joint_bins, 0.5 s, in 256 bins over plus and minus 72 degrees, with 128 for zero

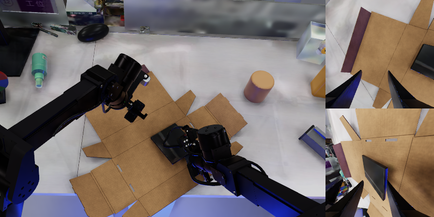R joints 27 94 47 -2 -5 82, 350 -100 48, 52 38 -77, -61 -47 -64, 50. L joints -29 121 104 -48 -9 6, 457 85 91, 39 -6 -92, -50 -85 -16, 59. Camera -4 -1 857, 51 -3 -86, 6 -100 7

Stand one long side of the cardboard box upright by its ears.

123 113 134 106 122 116 146 120 118 113 129 126 100 199
